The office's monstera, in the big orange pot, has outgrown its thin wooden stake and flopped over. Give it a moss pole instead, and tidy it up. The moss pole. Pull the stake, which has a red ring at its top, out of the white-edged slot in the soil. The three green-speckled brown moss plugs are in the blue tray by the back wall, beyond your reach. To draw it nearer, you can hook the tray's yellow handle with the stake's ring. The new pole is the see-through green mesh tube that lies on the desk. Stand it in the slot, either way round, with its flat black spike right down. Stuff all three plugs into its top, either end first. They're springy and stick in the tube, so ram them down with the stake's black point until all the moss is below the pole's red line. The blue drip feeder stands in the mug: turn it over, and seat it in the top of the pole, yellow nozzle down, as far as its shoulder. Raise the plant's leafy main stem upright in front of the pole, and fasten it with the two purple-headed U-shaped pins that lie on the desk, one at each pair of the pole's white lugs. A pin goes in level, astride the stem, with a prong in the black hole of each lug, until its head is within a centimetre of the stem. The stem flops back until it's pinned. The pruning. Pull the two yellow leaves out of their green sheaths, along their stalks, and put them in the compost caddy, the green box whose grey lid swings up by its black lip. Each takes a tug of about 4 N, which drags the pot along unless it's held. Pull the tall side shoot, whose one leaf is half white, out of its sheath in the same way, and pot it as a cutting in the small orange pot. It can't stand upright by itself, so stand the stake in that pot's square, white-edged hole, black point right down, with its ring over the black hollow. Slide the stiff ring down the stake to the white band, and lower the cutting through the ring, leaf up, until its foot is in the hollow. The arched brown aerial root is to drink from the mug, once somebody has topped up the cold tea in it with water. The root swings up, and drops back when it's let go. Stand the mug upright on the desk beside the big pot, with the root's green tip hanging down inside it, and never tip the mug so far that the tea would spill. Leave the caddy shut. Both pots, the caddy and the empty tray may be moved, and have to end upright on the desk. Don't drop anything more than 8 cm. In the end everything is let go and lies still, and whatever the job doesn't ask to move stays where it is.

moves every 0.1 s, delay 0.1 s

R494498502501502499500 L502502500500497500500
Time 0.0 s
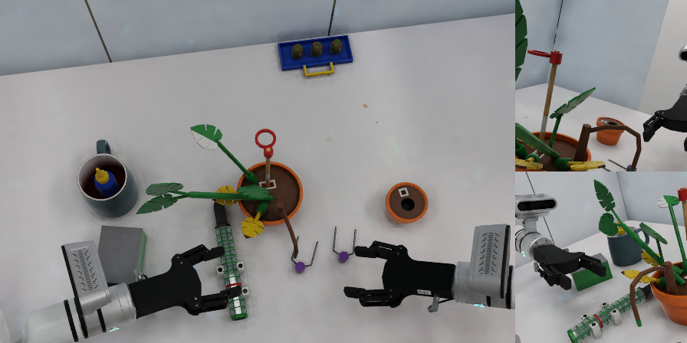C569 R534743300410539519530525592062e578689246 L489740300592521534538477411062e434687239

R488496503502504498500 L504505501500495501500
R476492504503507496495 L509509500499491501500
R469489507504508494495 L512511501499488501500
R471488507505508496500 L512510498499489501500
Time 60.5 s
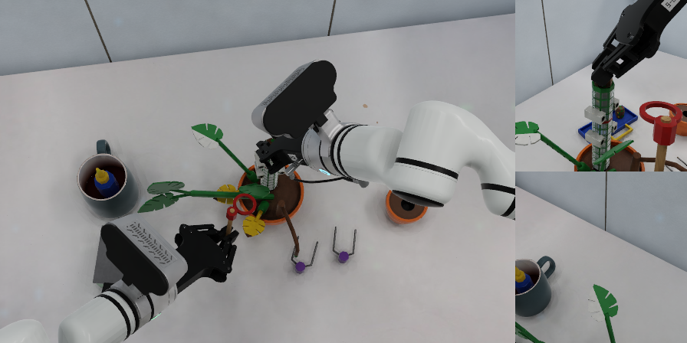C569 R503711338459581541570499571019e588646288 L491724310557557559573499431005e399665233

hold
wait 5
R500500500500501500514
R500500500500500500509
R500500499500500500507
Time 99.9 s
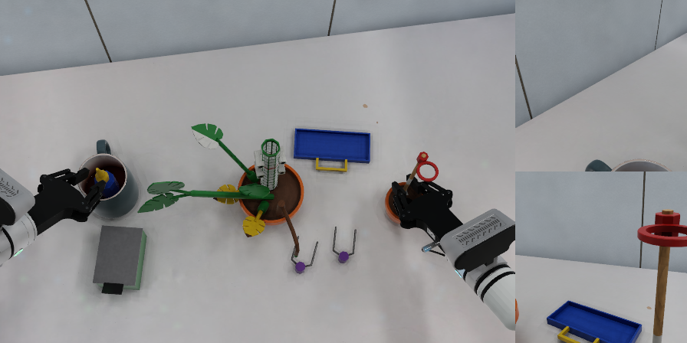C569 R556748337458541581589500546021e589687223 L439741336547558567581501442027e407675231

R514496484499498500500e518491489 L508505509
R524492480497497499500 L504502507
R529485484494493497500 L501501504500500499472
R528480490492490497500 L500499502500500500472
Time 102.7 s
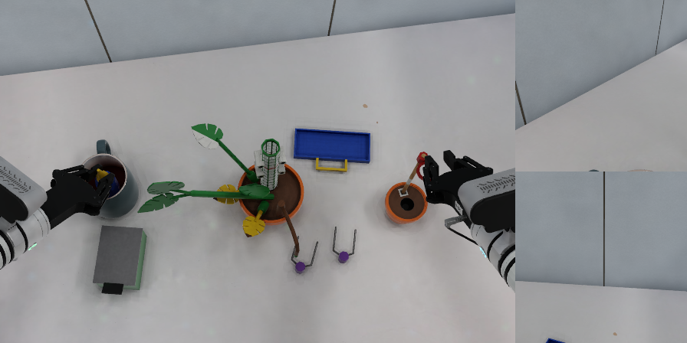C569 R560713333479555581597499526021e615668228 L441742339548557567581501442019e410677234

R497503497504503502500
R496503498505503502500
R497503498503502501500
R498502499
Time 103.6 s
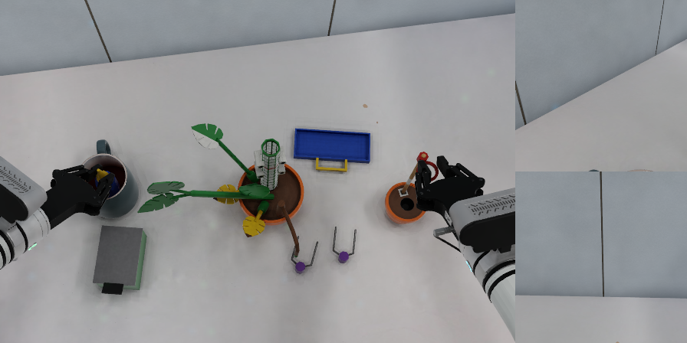C569 R558715332481550584597500522021e609674222 L441742339548557567581501442019e410677234

R495503509500497500500
R496502508
R498502507
R497502506500499500500
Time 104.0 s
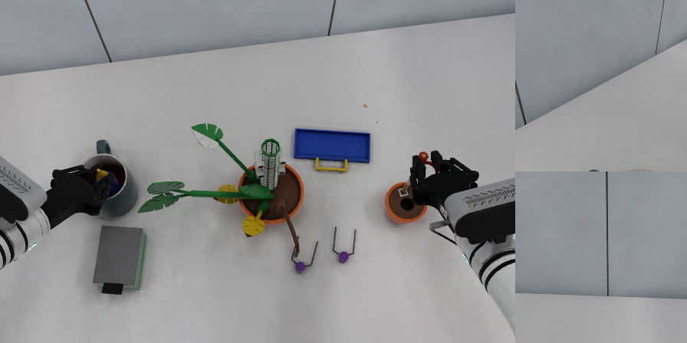C569 R557716335479550584597500525021e610674225 L441742339548557567581501442019e410677234

R497501505
R498500504
R499501504
R498501504
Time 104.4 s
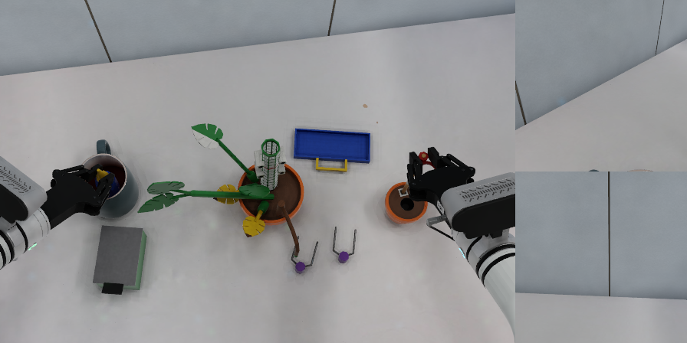C569 R556717336478551583597500525021e610674227 L441742339548557567581501442019e410677234

R498501504
R499500503500499500478
R499500502500499500478
R500499501500500500488
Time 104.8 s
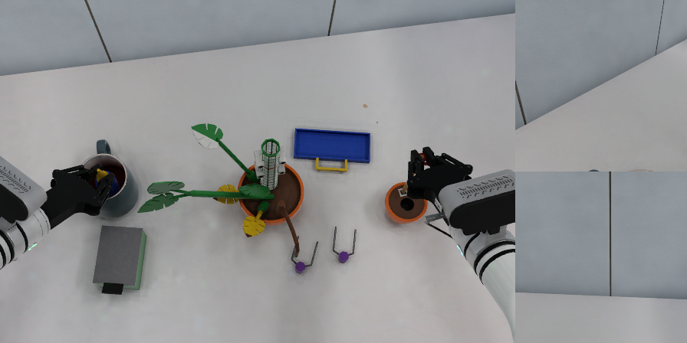C569 R556718337478551583597500526012e610674228 L441742339548557567581501442019e410677234

R500499501500500500488
R500499501500500500488
hold
hold
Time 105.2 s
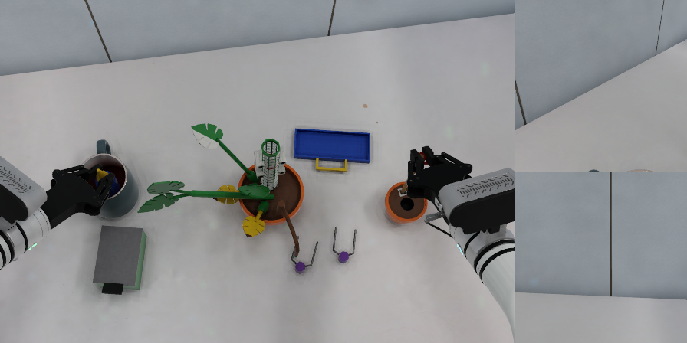C569 R556718338478551583597500526012e609674228 L441742339548557567581501442019e410677234

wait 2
R500501500
R500503500
R500509500
R500515499500501500490
R501522498
R501526497500502500490
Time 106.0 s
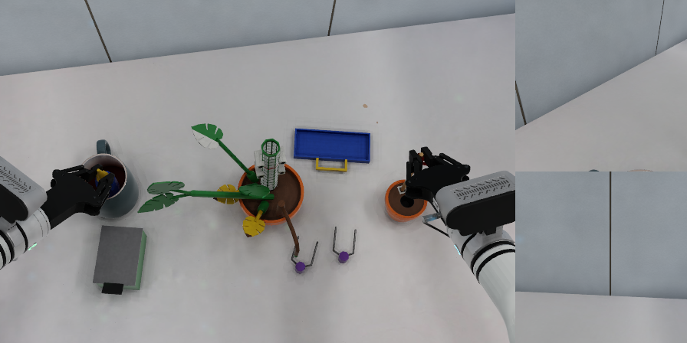C569 R556722338478550584597499526012e607676226 L441742339548557567581501442019e410677234

R500527497
R500526497499502501490
R500518497
R500515497
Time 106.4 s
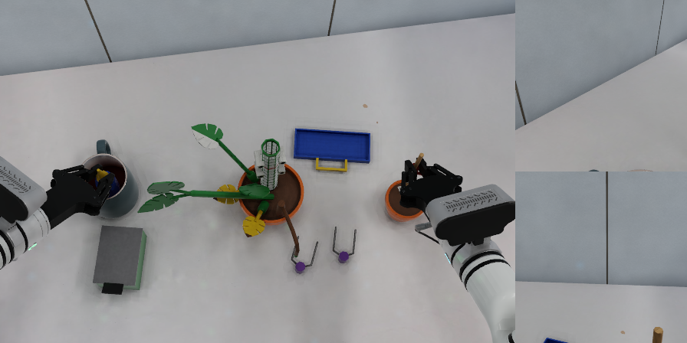C569 R556731338480550584597499524012e601680223 L441742339548557567581500442019e410677234

R499515498500502501490
R499515498
R499512498e493504498
R499510498
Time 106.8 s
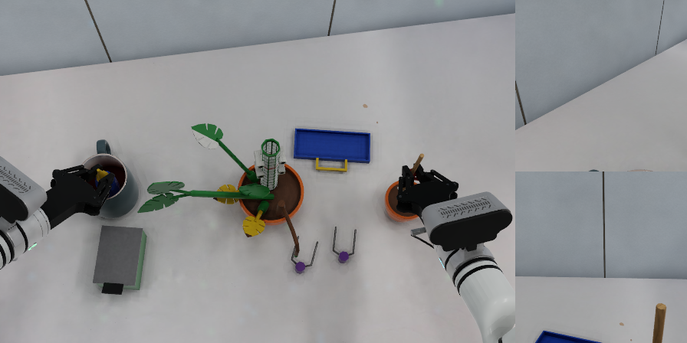C569 R557735338481549585598500522012e598682221 L441742339548557567581500442019e410677234

R499509498
R499508498
R499507498
R499507498
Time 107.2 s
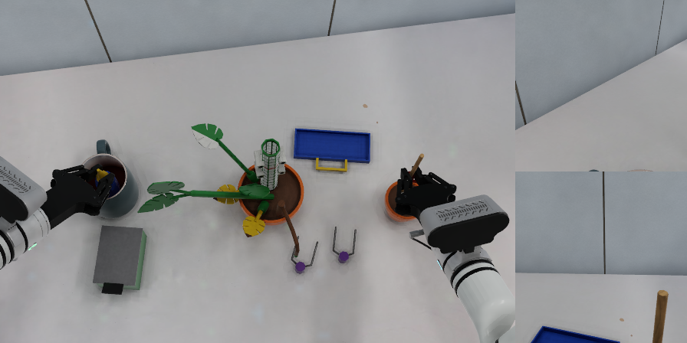C569 R556737338481549585597500522012e597683221 L441742339548557567581500442019e410677234

R499507498
R500507498
R500505498
R499503498
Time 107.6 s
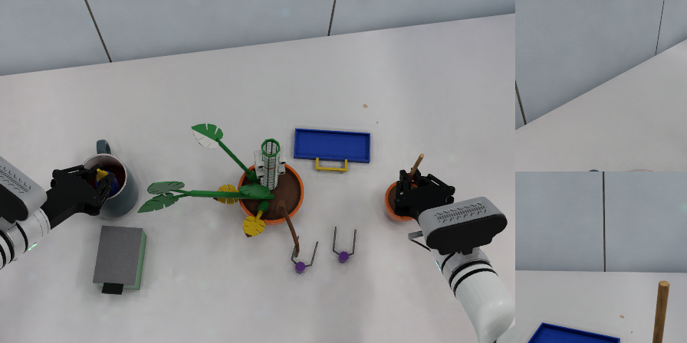C569 R556739338481549585597500522012e596683221 L441742339548557567581500442019e410677234

R499503498
R499503498
R500503498
R500502498
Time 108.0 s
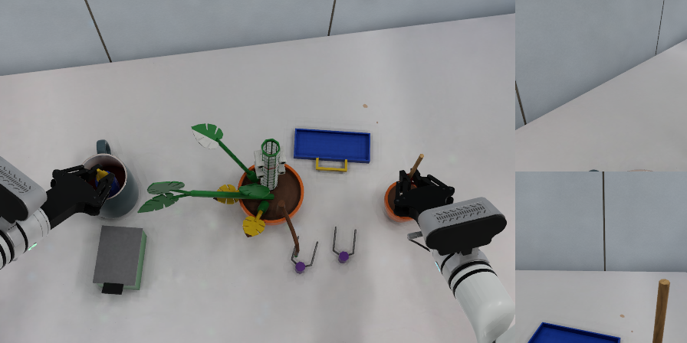C569 R556739337481549585598500522012e596683221 L441742339548557567581500442019e410677234

R500502498
hold
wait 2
R500500500500501500514 L500493500
R500500500500501500513 L500486500
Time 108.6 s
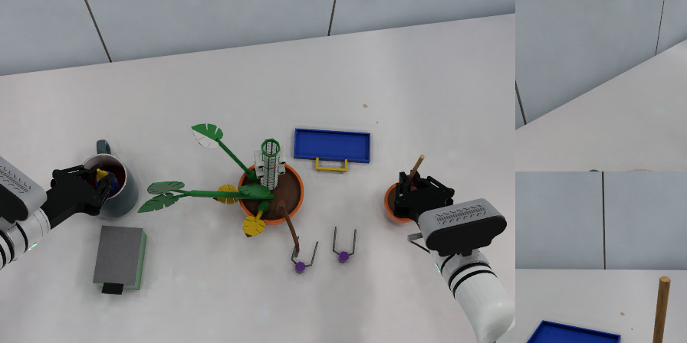C569 R556739337481550585598500522013e596683220 L441741339548556567581500442019e409676233

R500499501500500500510 L498475501
R500498501 L497468500
R500498501 L496471500
R500498501 L497472499500500501490
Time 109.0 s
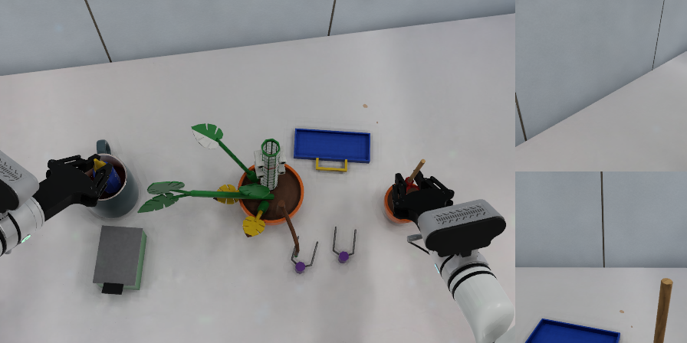C569 R556740337481550585598500522023e596683220 L442730339548556567581499442019e404672231

L499469499499499500490
L499470500
R501497496 L504472499500497497490e493494494
R502495492 L511471497498494492490e496497492
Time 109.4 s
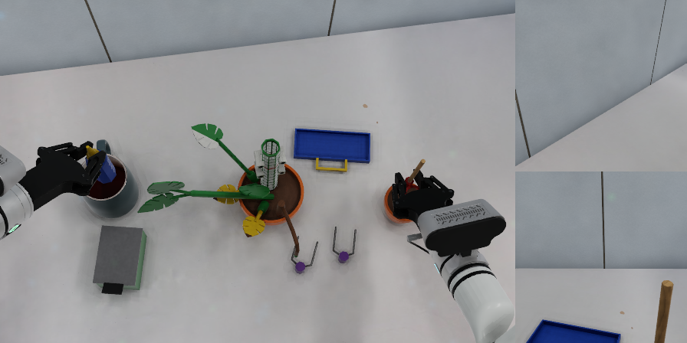C569 R556739337481549585598501522023e596683220 L443718339548555568583495445019e400667229

R503497492 L511478498499496494490
R502492486498501500506 L513480498499495493490
R500486478498501501506 L519476497498491489490
R501489482 L517482497500494492490
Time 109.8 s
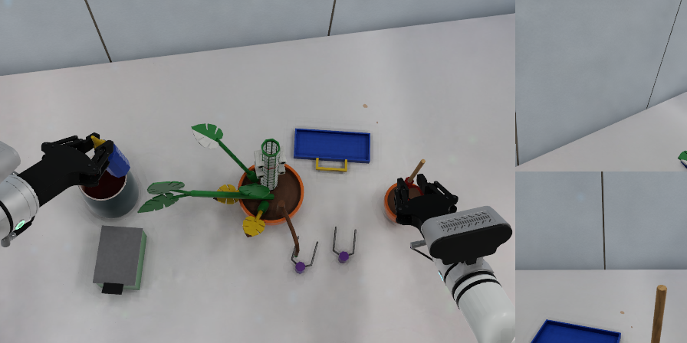C569 R556734331481550585598502521028e598681217 L450708338549551571587480454019e399667226

R491488486494500505500 L518483496501493492490
R475479487491498510500 L526480495499489487490
R467474492492496512500 L532480493501491487490
R470480495492496512500 L529485493502491489490
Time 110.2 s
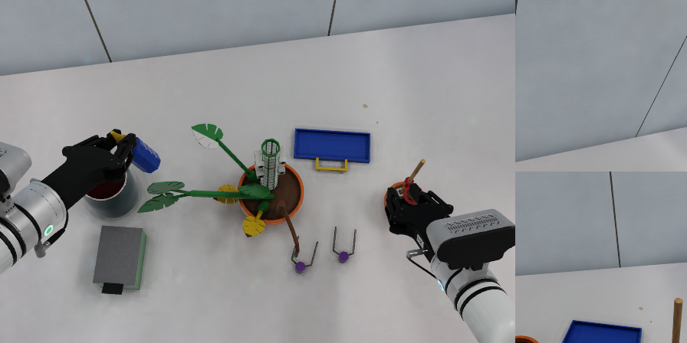C569 R548727326473555579596516522029e604677219 L459700336547543577588466465019e403672222

R475484498494497510500 L522490493501492491490
R476484499495497512506 L524490490502492489490
R472483498493496516506 L527491486502490485490
R473483499494495518506 L527494481502490482490
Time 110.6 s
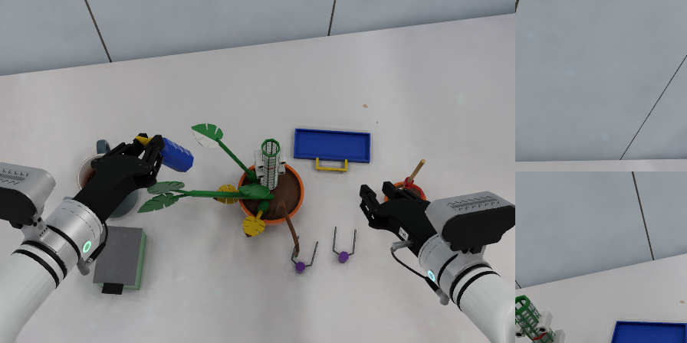C569 R537720325459556572590537523034e610674227 L469696331543534583585453475019e416682213

R476485500495496518500 L520494481502490481490
R483490500495497518500 L510496481501491481490
R484490500496497518500 L505497482501493480490
R488494499496498518500 L500499484501494480490e486486475
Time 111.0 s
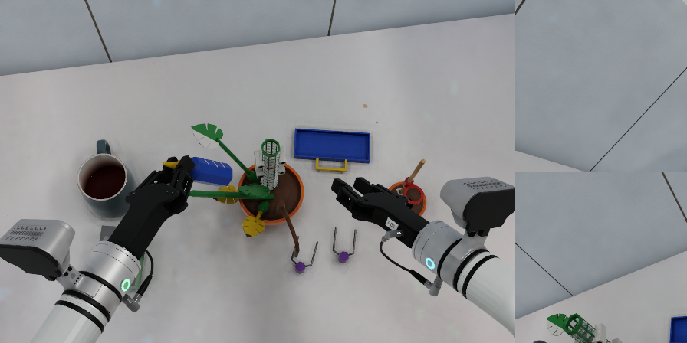C569 R528715325441547566576561524036e615667234 L477694323542520589571432482019e427686200

R489494499497498519500 L497502485500495481490e472483485
R492495499497498519506 L495502487501497483490
R492494499498498519506 L495501489501498483490
R491494499498499519506 L496501492501499483490
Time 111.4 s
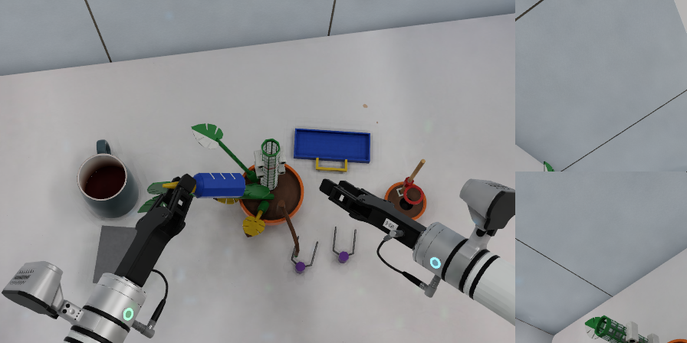C569 R524714323428532562555580522041e618663239 L477695318541508591549414486019e419680196

R490493497498500519500 L497500493501499483490e471488519
R487492495498500520500 L497499496501499488490e481492515
R484493493498500520500 L496498499501499493490
R481492492499501520500e481526496 L500498499501500497490
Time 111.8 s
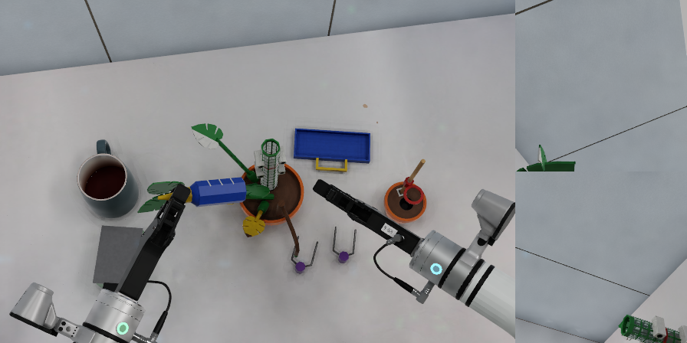C569 R520711321422514561531593518044e615666243 L476695316541500591532406486019e411677200

R479491491499501520500e477529492
R476492488498502520500
R474491488498502520500
R471489487497502521500
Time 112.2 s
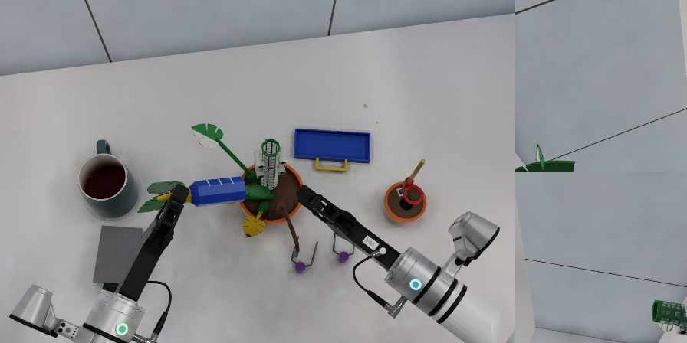C569 R511708317423493563504599516044e606676241 L476695316541500591532406485019e411677201

R471489488498502519500
R479492491499502513500
R483494494499502510500
R485495495499502509500
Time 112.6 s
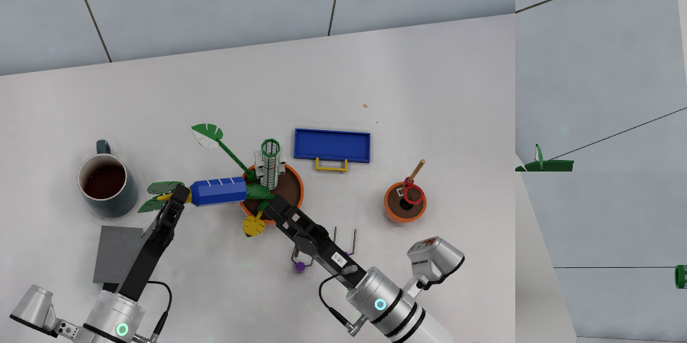C569 R503705314427479565485598514044e595684239 L476695316541499591532406485019e411677201

R484495494499501508500
R487495495499501507500
R490496496500500506500
R493498497500500504500
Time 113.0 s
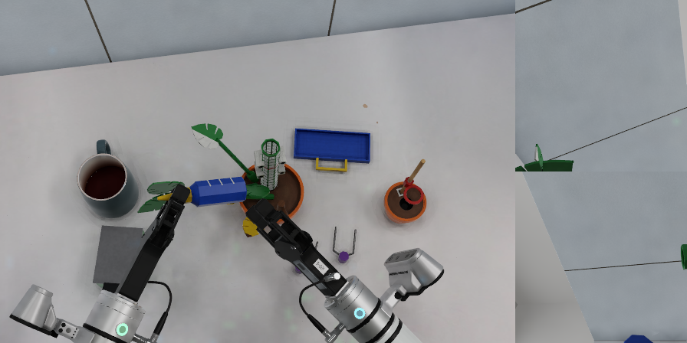C569 R498703312430473567476596514044e588687238 L476695316541499591532406485019e411677201

R493498498500500503500
R493498497
R494498497500500503500
R495498498500501503500
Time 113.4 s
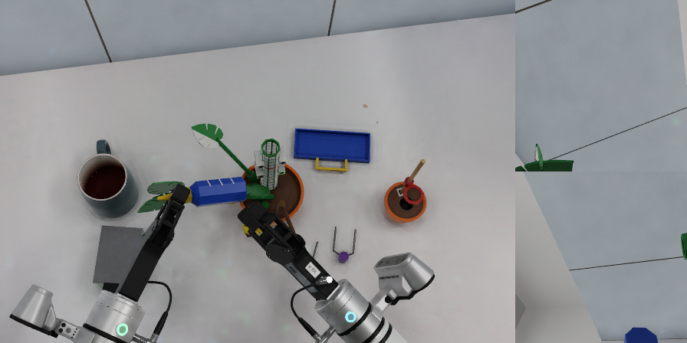C569 R496702311432471567473595514044e585689238 L476695316541499591532406485019e411677201

R494498498499501503500
R495498498
R498500499
hold
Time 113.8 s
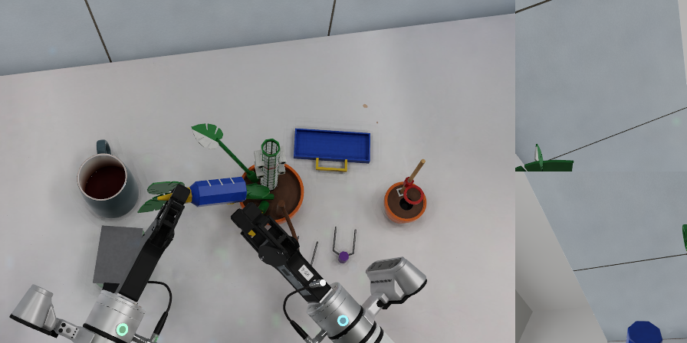C569 R494702311433469567470594514044e582689237 L476695316541499591532406485019e411677201

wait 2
R496499503
R493497506498500500500
R490493509497499501500
R491494510497499500500
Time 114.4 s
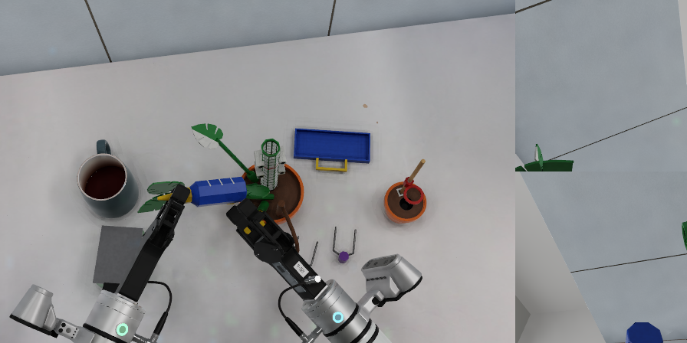C569 R492701313433471568470595511044e582689238 L476695316541499591532406485019e411677201

R493496510
R495498506499500500500
R496498505
R495497504
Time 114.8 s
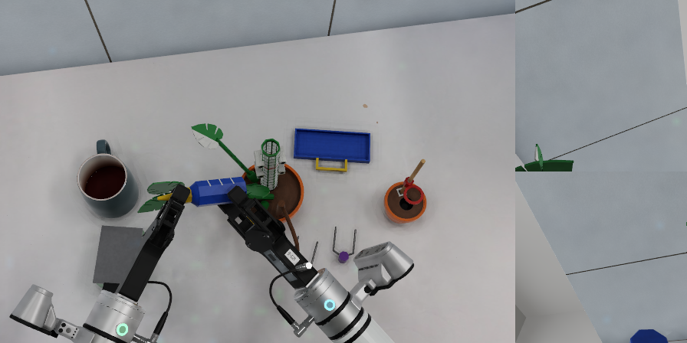C569 R489700316433472569470595509044e582689239 L476695316541499591532406485018e411677201

R495496504
R495497504e500499509
R496497504e500498509
R497498504
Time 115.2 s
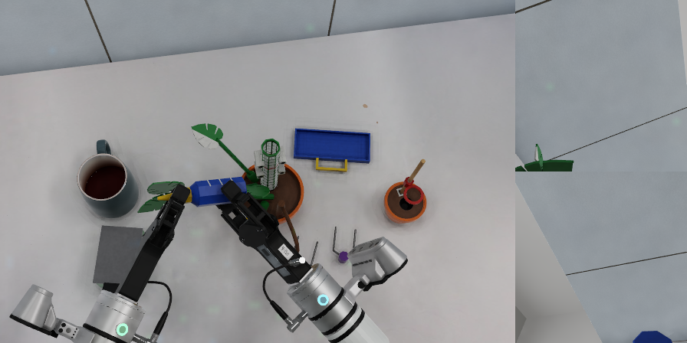C569 R487699317433472569469595509044e581689241 L476695316541499591532406485018e411677201

R497499504
R498499503
R499499501499500500460
R500499501499500500460
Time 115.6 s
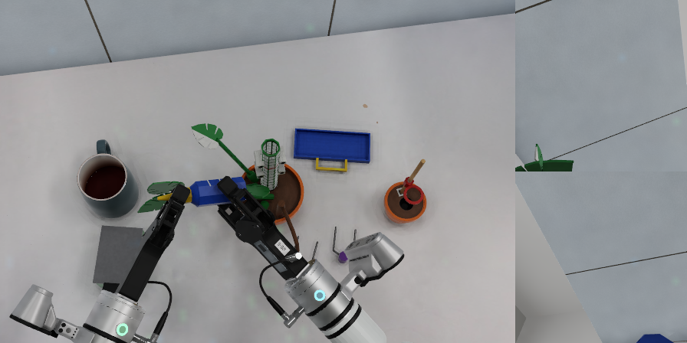C569 R486698318433472569470595508031e581689242 L476695316541499591532406485019e411677201

R501501501500500500469
R501501501500500500470
R501500501500501500470
R501500501500501500470
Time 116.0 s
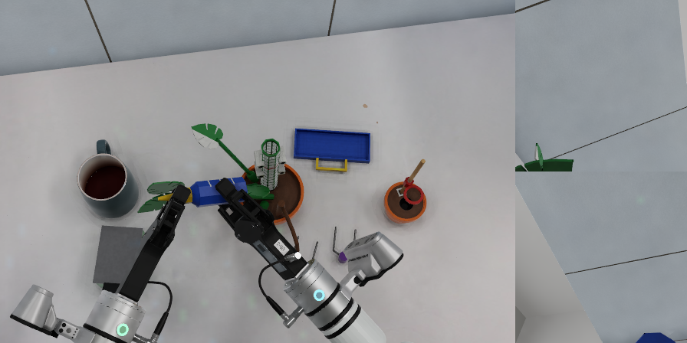C569 R486698318433473569470595508030e581689242 L476695316541499591532406485018e411677201

Re501499504
hold
hold
hold
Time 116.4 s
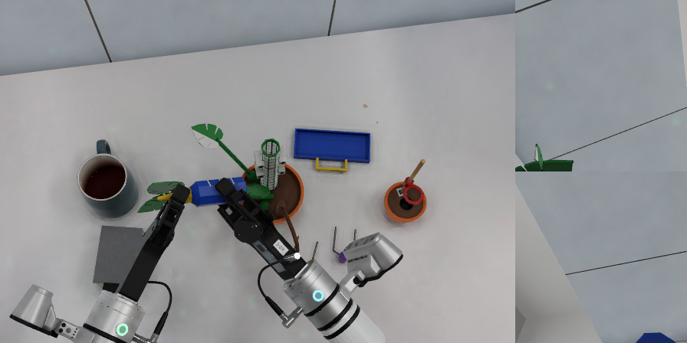C569 R486698318433472569470595509030e581689243 L476695316541499591532406485018e411677201

hold
L500500500500500500516
L500500500500500500516
L499500500500500500513
R497498498
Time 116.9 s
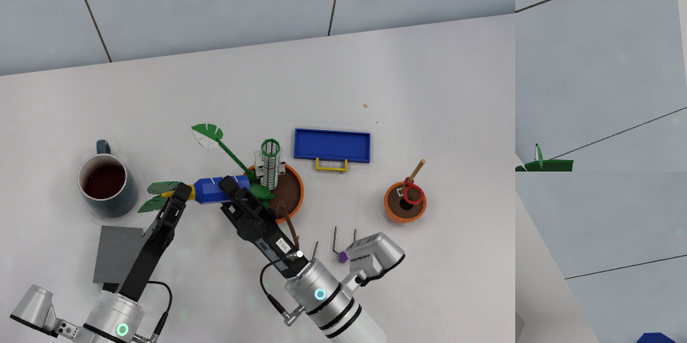C569 R487699319434473570470595508030e581689243 L476695316541499591532406485032e411677201

R497499498
R498499498
hold
hold
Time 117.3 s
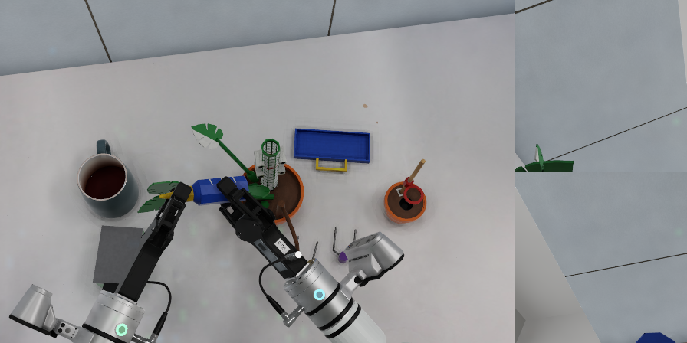C569 R487698318433472569470595509030e582688243 L476695316541499591532406485032e410676200

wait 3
R502499503500499497490 L498500495
R504498506500499494490 L495500489
R511496514501500489490 L491502478500500501500
R513495518501499485490 L488503470500501503500
R517496520501499482490 L492508472500502508500
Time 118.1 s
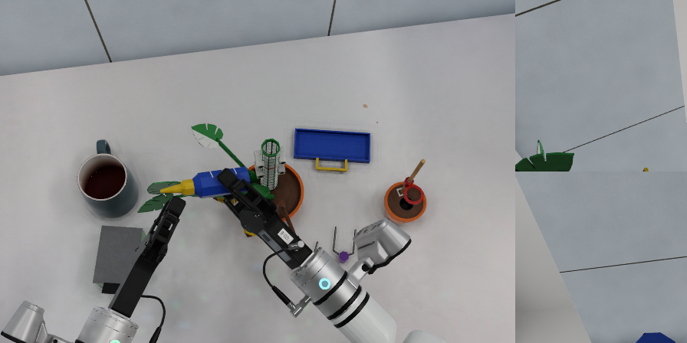C569 R489696322429481568483598510030e589686244 L473695308542499591532407485032e408672197

R517497519502499480490 L497512477500503513500
R516497518502499480490 L504516482500504516500
R515499516501499481490 L507518485500504518500
R512499513501499481490 L509518486501504519500e509498483
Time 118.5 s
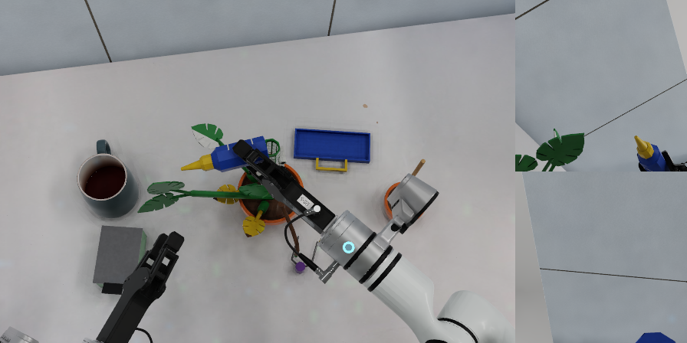C569 R495693330425499566511599514030e598681244 L474701300546509589552416481032e406667191

R511500512501500481490 L509518487501504519500
R509500509500500482490 L509518487500504519500
R506501506500500482490 L509517487500504518500
R504500505501500482490 L509518487501504518500
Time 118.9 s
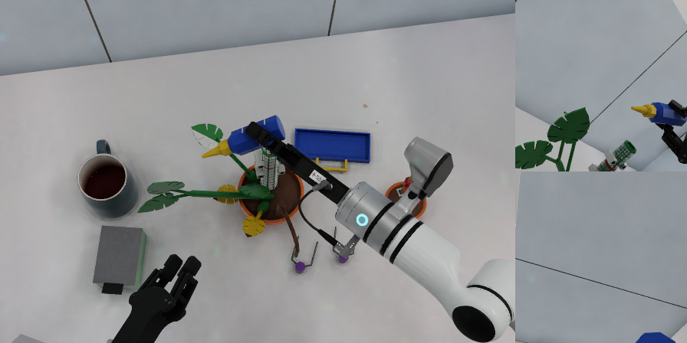C569 R499693335428518566538591516030e596683241 L478708295547520586572434476032e411667185

R503500505501500482490 L509518487501504518500
R501498504502500481490 L509517487500504518496
R500497503502500481490 L509517488500504518500
R500497503503500482490e492495531 L509517488501504518500
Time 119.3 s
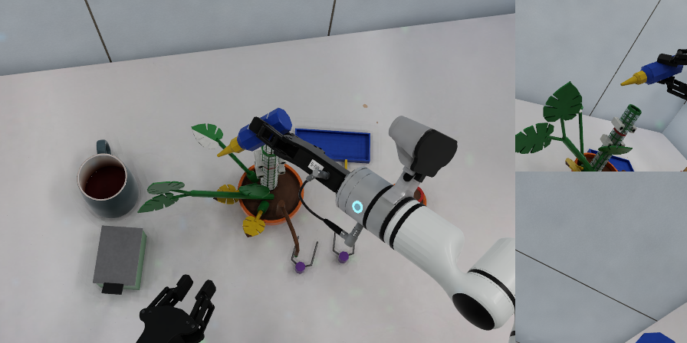C569 R501693336436536567561577517030e589685246 L482715289546532583585457470030e418668178

R500498503503501482490e493491535 L508517488501503519500
R501498503504501480490 L509517487501503518500
R500497502504500482490 L509515489500503516500
R498496501503500489490 L506510493500502510500
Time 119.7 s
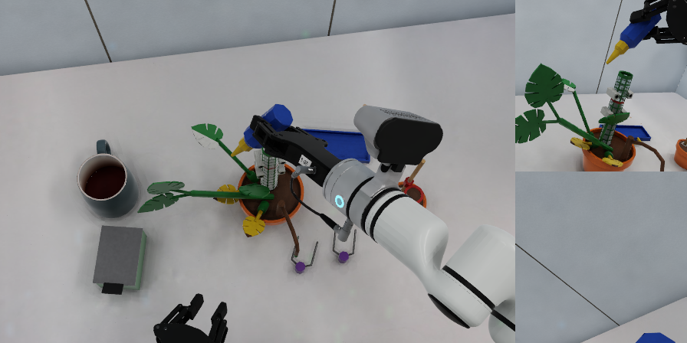C569 R502693337448549570579558519030e584683258 L485723284541543581591481464029e429668172

R498497501502500491490 L505507495500502508500
R499499500502500490490e495488523 L505508494501502509500
R498498500502500491490e496487523 L505508494501502509500
R501497503503500492490 L503507496500501507500
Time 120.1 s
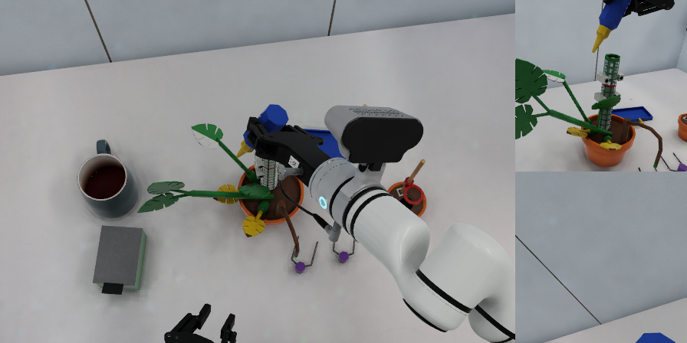C569 R501693337455553571586547520030e581680265 L487726282538547580592493461029e435668170

R501498502502500496490 L502504498500500504500
R501500501502501493490 L502502498500500503500
R502501501502501489490e487487520 L502503497500501503500
R498499501503500488490e485484523 L502504497500501504500
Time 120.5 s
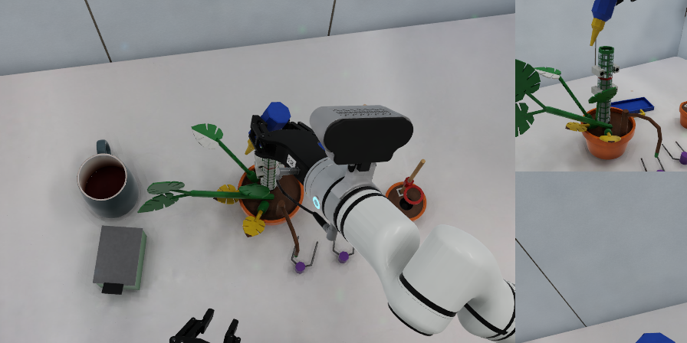C569 R502694337461556573591536520030e577676271 L488727281536549580592498460029e439667168

R501498503505501485490 L501503499
R502498503505502483490 L501501500
R500498502505501483490
R500498502506501483490
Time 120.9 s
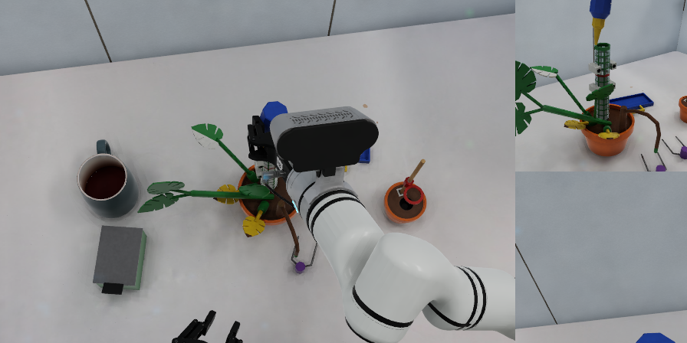C569 R503694339476559577597513520030e569671278 L488728281535549580591500460029e441667168

R500498501505501488490e483485513
R498498500503500493490e490486511
R501498503502500496490
R501499502
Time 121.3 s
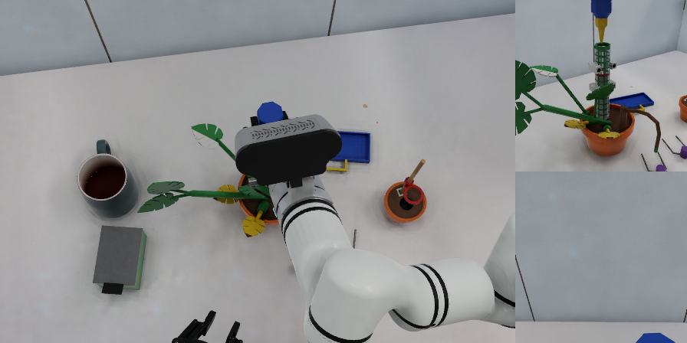C569 R503693339484557580598500520030e564667282 L488728281535550580592501460029e441667168

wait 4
R501501501
R502502501
R501504500500501501490
R501505500
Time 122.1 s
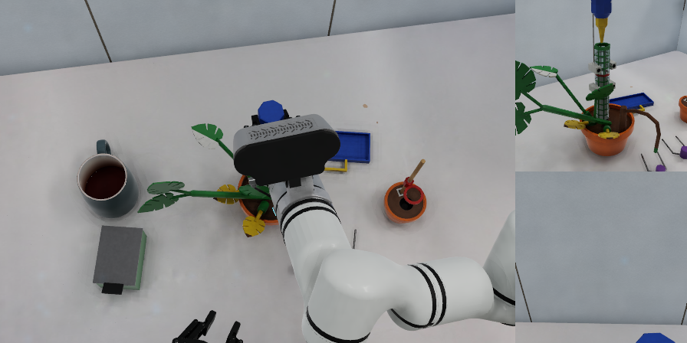C569 R504694339484557581598500519030e564666282 L488728281535550580592501460029e441667168

R500506500e502495504
R500505499e502493505
R501503501
R500505500
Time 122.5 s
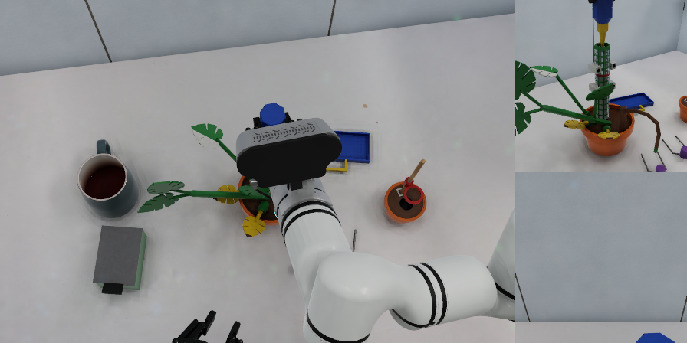C569 R504696339484557581598500519030e565665283 L488728281535550580592501460029e441667168

R500506500499501500490
R501505500
R499505499
R499506499e502496503
